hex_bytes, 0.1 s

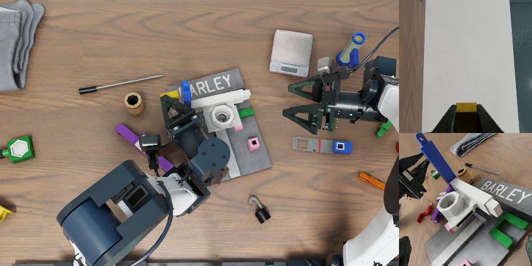R 197 766 339, -95 22 20, 29 48 83, 91. L -69 744 325, -54 0 84, 0 -100 1, 15. Camera 925, 0 95 33, 100 0 0

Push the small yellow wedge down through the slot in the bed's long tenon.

800800800800800800002800800800800800800FFF
